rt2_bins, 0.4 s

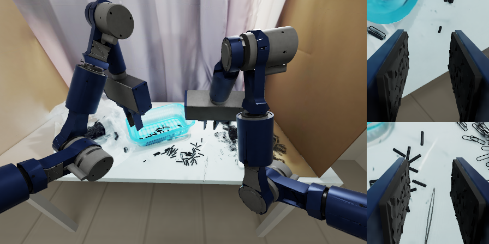R 513 -84 178, 48 -4 -88, -7 -100 1, 25. L 519 161 177, 6 -4 -100, -60 -80 -1, 24. Base. Head 0 40. Camera 115 1 521, 77 0 -64, 0 -100 0

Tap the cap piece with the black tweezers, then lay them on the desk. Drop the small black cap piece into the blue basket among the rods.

0 122 128 115 127 119 123 183 123 128 114 131 131 120 184 128 128 128 128 128
